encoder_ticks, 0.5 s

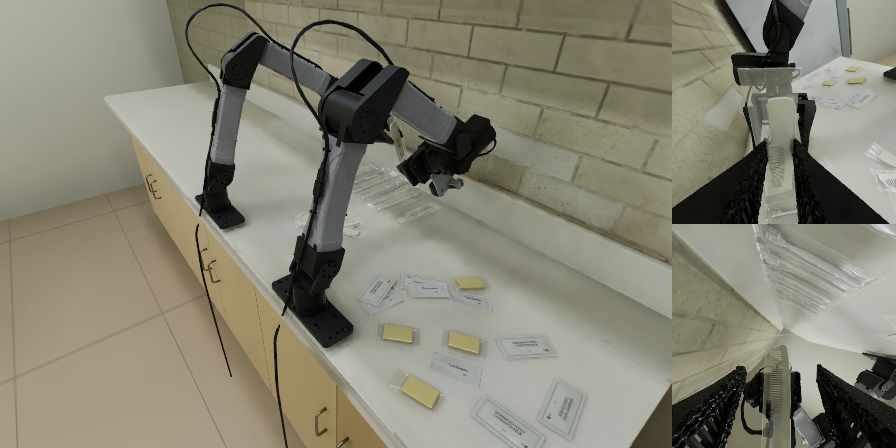R joints -2 106 73 -27 -66 91, 408 -89 169, 25 90 -37, -87 4 -49, 76. L joints -16 108 78 -9 69 67, 384 -47 221, -1 -98 -22, -87 12 -48, 27. Camera -274 -681 562, 50 66 -56, 80 -60 0
2026,3251,2876,1740,1302,3082,76,1865,3278,2937,1945,2838,2807,27

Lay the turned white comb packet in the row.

2093,3217,2850,1829,1331,3191,75,1865,3281,2932,1945,2838,2810,22
